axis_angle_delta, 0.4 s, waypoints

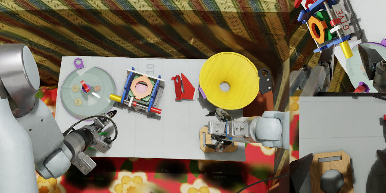R 354 -195 87, 12 48 -87, 99 3 15, 94. L 375 124 120, 60 -43 -67, -44 52 -73, 36. Camera 117 -5 1316, 27 2 -96, 7 -100 0

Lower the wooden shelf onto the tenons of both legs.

right position: -1.2 -8.1 -4.6; rotation: -0.59 0.75 0.28 11.4; gripper: 10.1
left position: 0.3 0.1 0.0; rotation: 0.37 -0.90 0.24 0.6; gripper: 3.6
